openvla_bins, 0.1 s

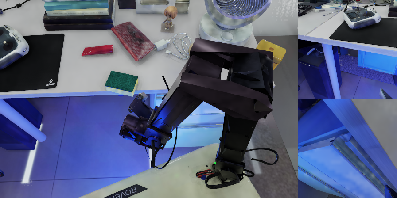R 44 35 703, 19 -40 90, 57 -70 -43, 87. L -434 145 483, -40 -65 64, 91 -31 26, 87. Camera 597, 0 -51 -86

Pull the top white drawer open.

124 134 135 124 145 120 255 128 128 128 128 128 128 255
